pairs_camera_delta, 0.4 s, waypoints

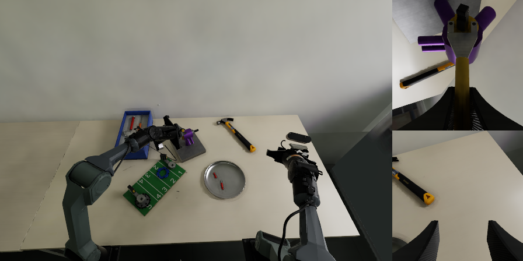R 351 87 747, 25 -13 96, 94 25 -21, 47. L -63 7 915, 52 -4 85, -40 -89 21, 12. Camera 895, 0 -64 -77

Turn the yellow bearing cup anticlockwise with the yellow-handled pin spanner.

R: position x=+0 y=+0 z=+0 rotation rx=+0.0 ry=+0.1 rz=+0.0 grip=-1 | L: position x=-11 y=-14 z=+3 rotation rx=-9.6 ry=+3.7 rz=-4.3 grip=-12
